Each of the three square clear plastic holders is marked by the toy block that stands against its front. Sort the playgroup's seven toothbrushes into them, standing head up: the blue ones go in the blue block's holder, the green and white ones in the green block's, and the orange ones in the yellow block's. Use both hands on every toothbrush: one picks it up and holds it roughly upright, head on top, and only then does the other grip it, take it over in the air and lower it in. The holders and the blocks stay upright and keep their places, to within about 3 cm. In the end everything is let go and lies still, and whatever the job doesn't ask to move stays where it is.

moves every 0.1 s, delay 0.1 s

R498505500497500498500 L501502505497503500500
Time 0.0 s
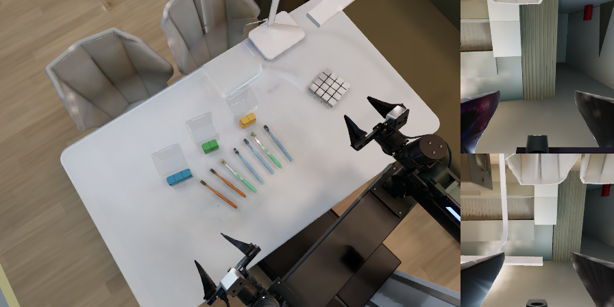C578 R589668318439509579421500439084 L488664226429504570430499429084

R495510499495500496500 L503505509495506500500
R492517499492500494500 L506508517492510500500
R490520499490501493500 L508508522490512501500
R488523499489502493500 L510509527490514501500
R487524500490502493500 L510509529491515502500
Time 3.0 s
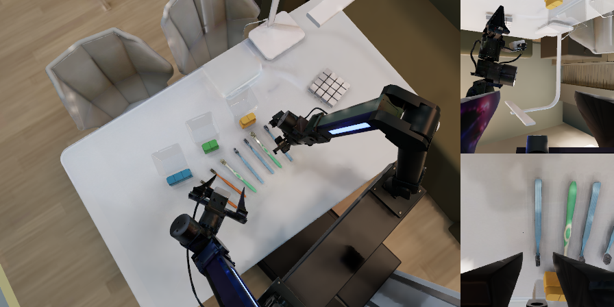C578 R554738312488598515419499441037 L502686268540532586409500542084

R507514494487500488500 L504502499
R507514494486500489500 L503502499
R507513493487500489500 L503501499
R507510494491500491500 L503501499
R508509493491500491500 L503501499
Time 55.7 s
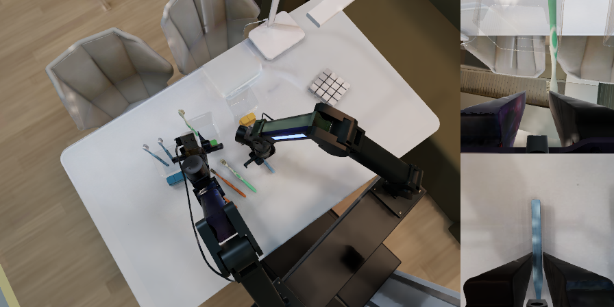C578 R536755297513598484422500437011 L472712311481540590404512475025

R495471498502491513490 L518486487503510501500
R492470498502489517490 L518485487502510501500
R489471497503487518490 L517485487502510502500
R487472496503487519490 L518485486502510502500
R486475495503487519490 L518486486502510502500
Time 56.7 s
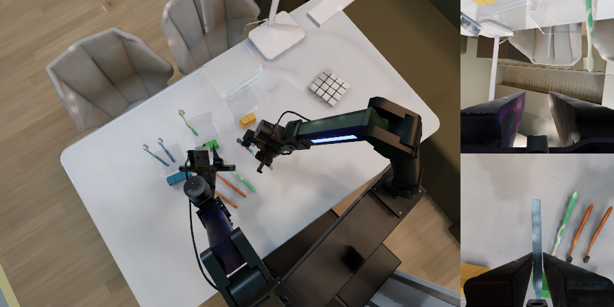C578 R529731293469595491453476415011 L486700298504534594400509501025

R482479495503487520490 L519489484502510501500
R482479495504487520490 L519488484502510501500
R482479495504487520490 L519487485501510501511
R482480495504487520490 L519488485501510501511
R483480496504487521490 L518489485501510501506
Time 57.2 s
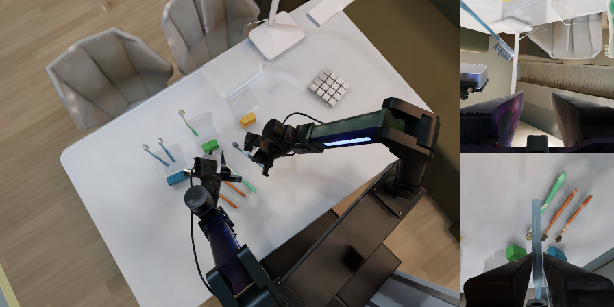C578 R522724291446583487477471407011 L493694292515531594401507514032

R483480495504486521490 L518491485501510501500
R484480495504486521490 L515492488502510501500
R484479495504486521490 L513494490502511500500
R486481495504487521490 L511495491501510500500
R487482494504487521490 L511494492501510501500
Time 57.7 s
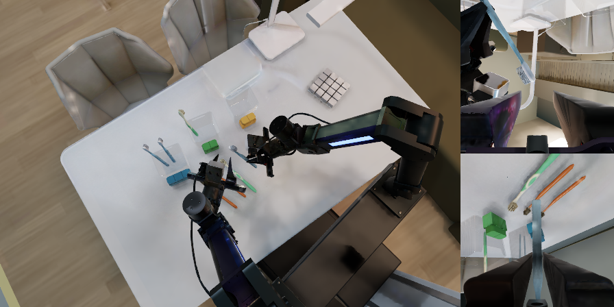C578 R516717289427565479504474404011 L498690287527528592404506527035

R488483494503486520490 L511494492502510501500
R488482494504486521490 L511495492502510500500
R489483494504486521490 L511494492502510500500
R490484494504487520490 L511494492502510501500
R494488496503491514490 L508496494501508500500
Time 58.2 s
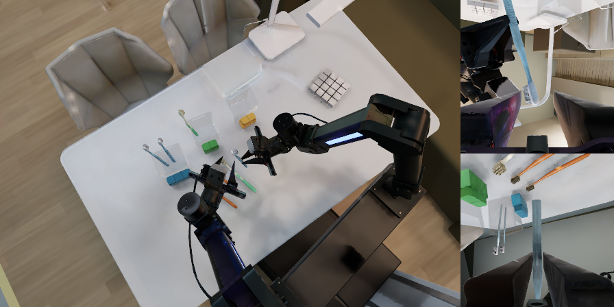C578 R511711287416543467528483406011 L501688284538526589408503539035

R495488497503492512490 L508497494501507500500
R495489497502492512490 L508496494501507500500
R495489497502491513490 L509496493501507500500
R496491497502493510490 L507496495501505500500
R496491497502493510490 L507496495501505499500
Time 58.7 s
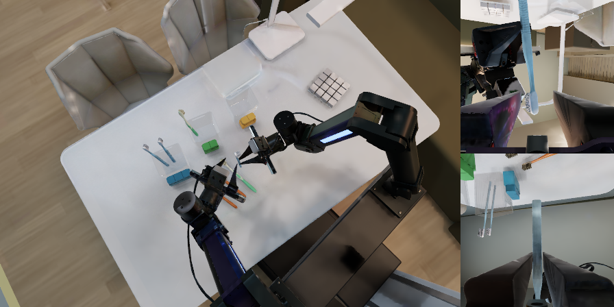C578 R509708286414530459541492409011 L503687282545526586411502546035

R496492497502493510490 L507495494501506499500
R498493497502494508490 L507495494501505499500
R499494498501496505490 L506497496500503499500
R500496499501498503490 L505498497
L505498497
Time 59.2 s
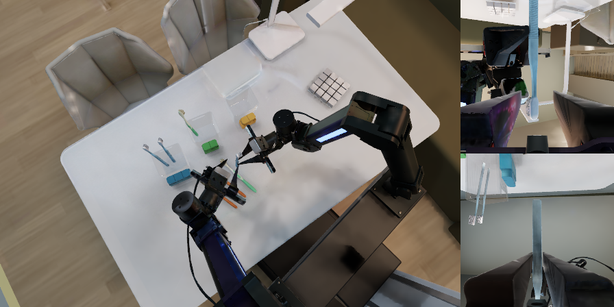C578 R507705285414523454547498412011 L504686281548525584413501549035

L505499497
L504499498
L504499498
L504499498
L504499498
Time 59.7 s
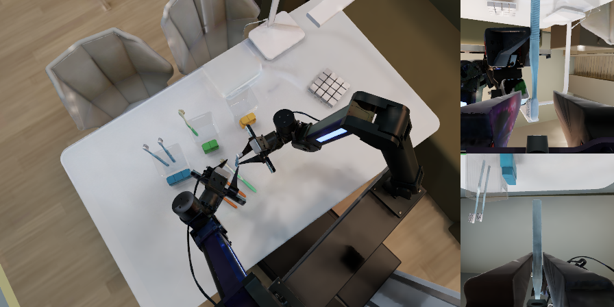C578 R507705285414522454547499412011 L504685281548525584413501549035

L504499498
L504499498
L504498498
L503498499
L502499499
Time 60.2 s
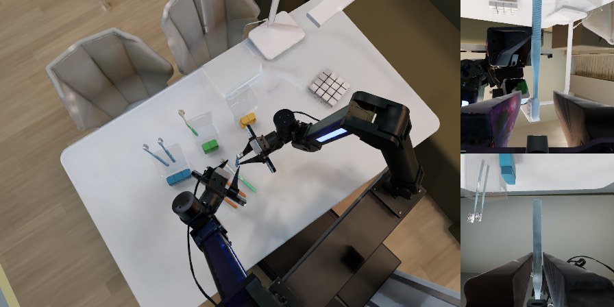C578 R507705285414521453548499412011 L505685281549525584414502550035

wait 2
L504501504
L507502508
L509503512
L507504515
L505504513500499501500
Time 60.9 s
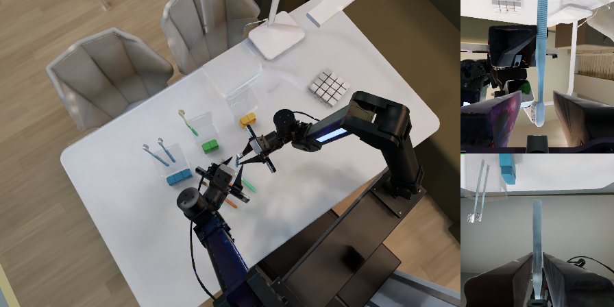C578 R507705285414521453548499412011 L508686284551524583415502552035

L503502511
L500501507500498501465
L499500504500498500465
L498500502500498500478
L500500500500500500494
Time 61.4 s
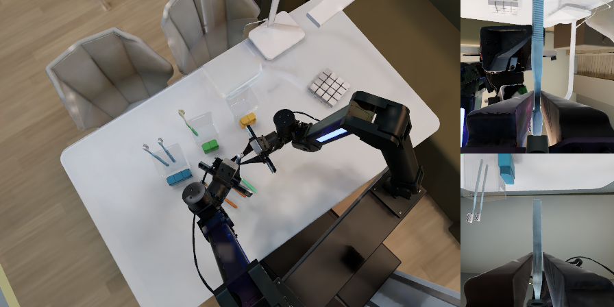C578 R508705285415521453548499412011 L510687287550525583414501551006

L500500500500500500494
L500501500500500499494
R499500501500501499526
R499500501500501500526 L500500500
R504499502499500500520
R509497504
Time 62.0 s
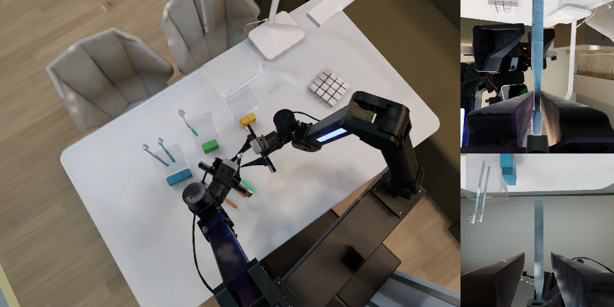C578 R508705285414522454547500412034 L510687287550525583414501551006

R516495507 L495500502499497500494
R520491509 L490500504499494501494
R524489510 L480500508498489502494
R525488510500499499500 L473500511498485502494
R525487510 L467500513498484502494
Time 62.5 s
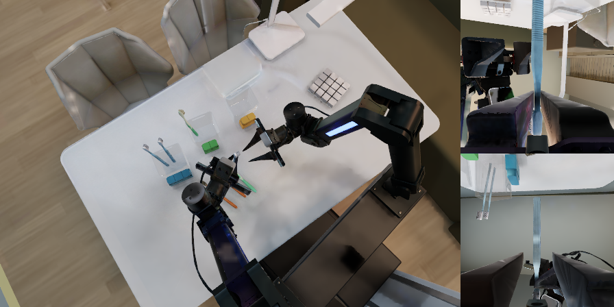C578 R515702290413522455546499411036 L506687288543527586411501545006

R524488509501499499500 L464500514498484502494
R524489509501499498500 L463501513497484502494
R524488509 L464501513497484502494
R525487509500499498500 L464502513497484502494
R525488508 L463503512497483501494
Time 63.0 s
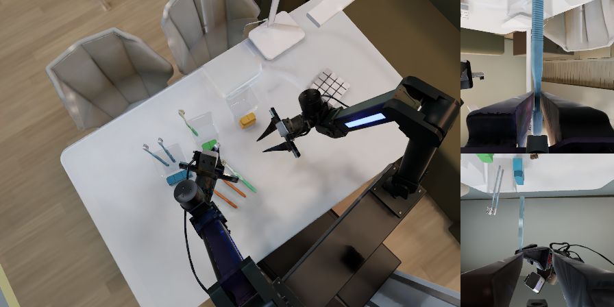C578 R526696297413524457545500410036 L491687294522531593403499523006

R523489507499500499500 L463503512497483501494
R521490506499500498500 L463502512497484501494
R515492503 L463501512497484502494
R512493501500499499500 L463502511497484502494
R509494500 L464503511497483501494
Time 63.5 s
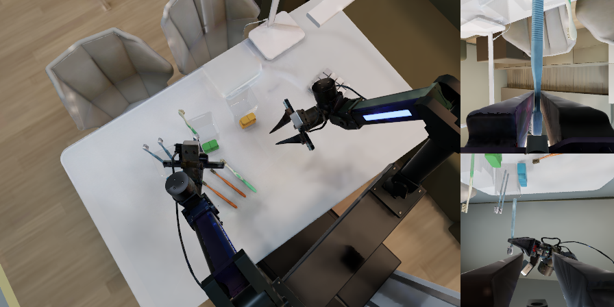C578 R535692301413527459542499409036 L475688300500535594400497501006

R509494501500499499500 L464503511497483501494
R509495500500500499500 L464504511497484501494
R509494501500500499500 L465506511497484502494
R508493502 L468514509497484502494
R509494502499500498500 L470519508497484501494
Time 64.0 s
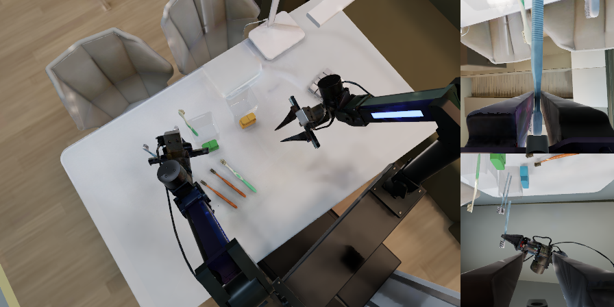C578 R538690303413529461541500409036 L460690306477539589403494478006

R508493501 L477525506497484501494
R508493501500500499500 L482527505498483502494
R508494501 L489530503499486503494
R507494501 L492530501500488503494
R504495500 L493526500501492502494
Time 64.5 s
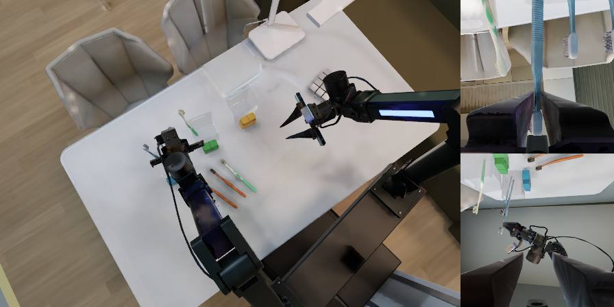C578 R542688305413532462539499408036 L453704308459543580409491459006

R502495498 L494523500501495501494
R501495498 L495516500502497501494
R501496498 L496510500502498502494
R500496497 L496507501502498502494
R500496497 L496507500
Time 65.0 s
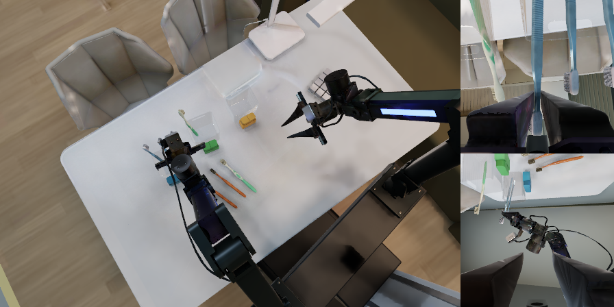C578 R543688305413532463539499408036 L453714308456543579411490455006

R500496497 L496507500
R500496497 L496507500
R500496497 L496507500
R500496497 L497508500
R500496498 L497504500
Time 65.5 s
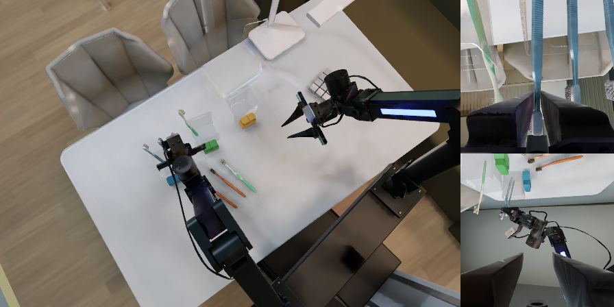C578 R543688305413532462540499408036 L452718308455543579411490455006

R500498498 L496503500
L496504500
L497505500
L497505499
L497504500
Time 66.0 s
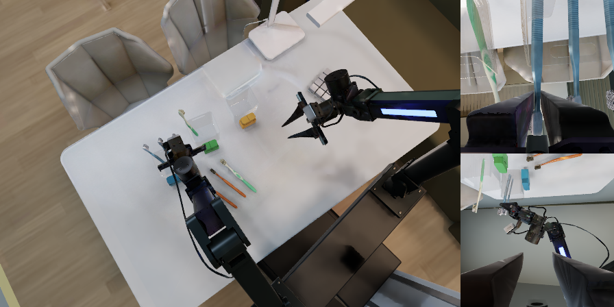C578 R543687305413531461540499408036 L452721308455543579411490455006

L497503500
L497501500
L496499500
L497499500
L497499499
L497499499
L497500499
L497500499
L497499499
L497499499
L497500499
L497500499
L497499499
L497500499
L497500499
L497500499
L497500499
L497499499
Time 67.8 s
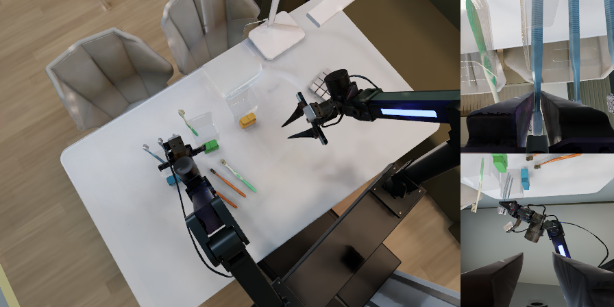C578 R543687305413531461540499409036 L452722308455542579411490455006

L498499500
hold
hold
L499499500500500500520
L499499500500500500520
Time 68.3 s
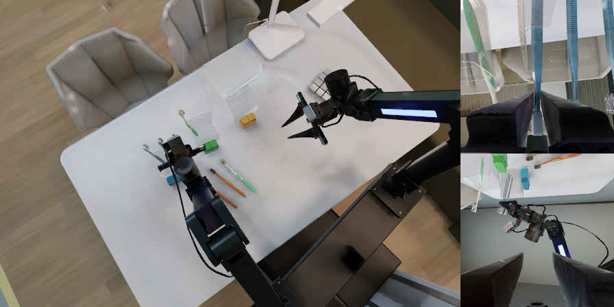C578 R543687305413531461540499409036 L452722308454542578412490454008

L499500500500500500516
hold
L501498495
L504496491
L508492485
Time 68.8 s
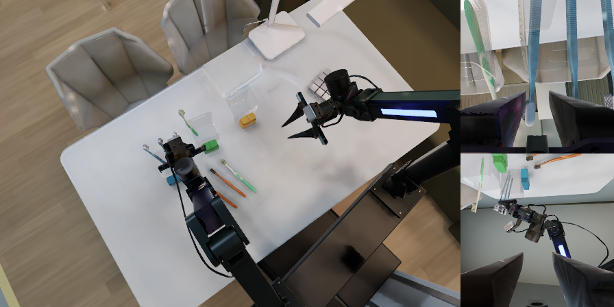C578 R543687305413531461540499409036 L452722307454543578412490454025

L510487482
L513491478499498499500
L515495477496497496500
L518502477493496493500
L520507477491495491500
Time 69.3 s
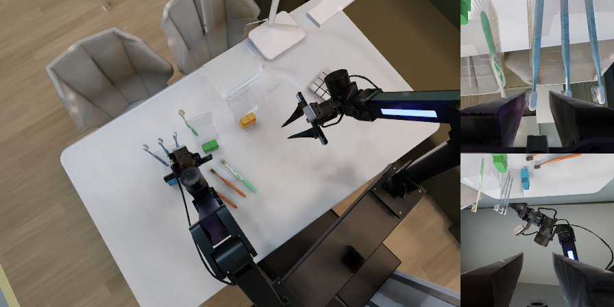C578 R543687305413531461540499409036 L459719297454546576412491453025

L521513477489495489500
L521515476488494489500
L521515476488494489500
L521515476488494489500
L521514476489494489500
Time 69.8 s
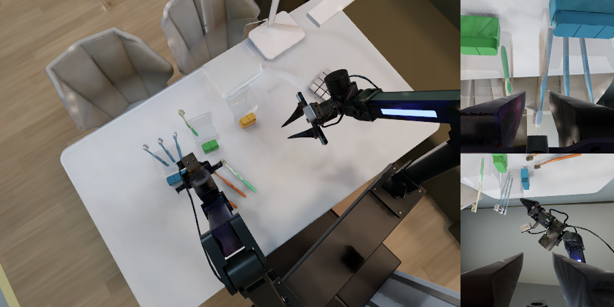C578 R543687305413531461540499409036 L469724287458565563415497447025

L521514475489494489500
L522514475488494489500
L521514475488494489500
L522514475488494489510
L522514474488494489510
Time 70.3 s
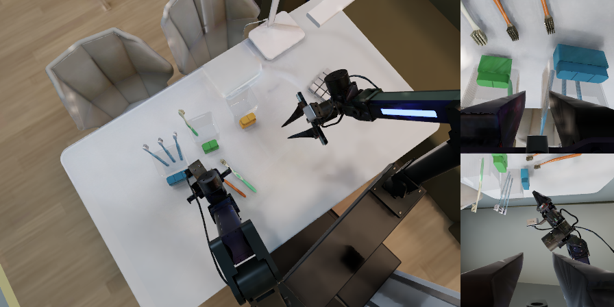C578 R543687305413531461540499409036 L478730277466581548420501440027

L522514474488494489506
L522514474488494489500
L520514476488494489500
L518513479488495489500
L514511484488495488500
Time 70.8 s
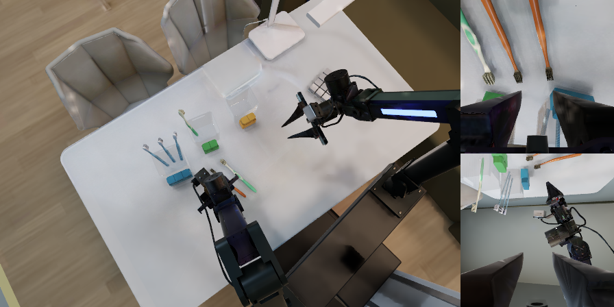C578 R543687305413531461540499409036 L488736267476592531425503433034

L512510486488495488500
L510508488488495488500
L509508488487494488500
L508508488487494488500
L509508487487495488500
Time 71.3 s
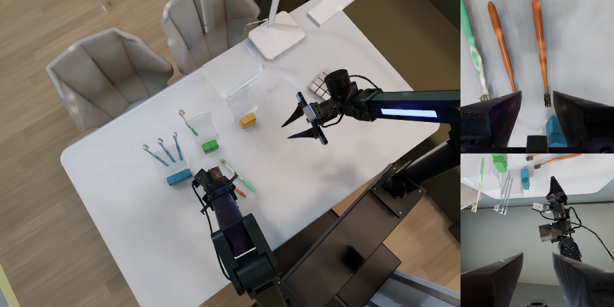C578 R543687305413531461540499409036 L491740264491599514431504427034

L508509487487495488500
L508508489487495488500
L506505490491496492500
L506504490491496492500
L506505491490496491500
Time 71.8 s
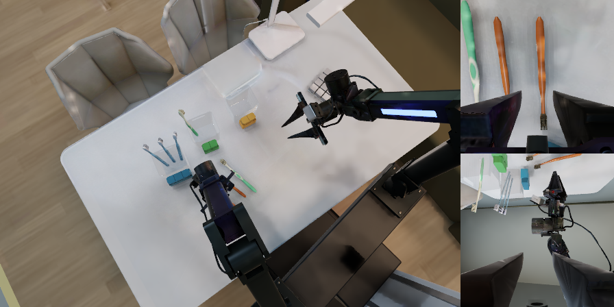C578 R543687305413531461540499409036 L493744262505600500437503422034

L505505492491497492500
L506505491491497492500
L505505492492497493500
L504503492494498495500
L504500492495499497500
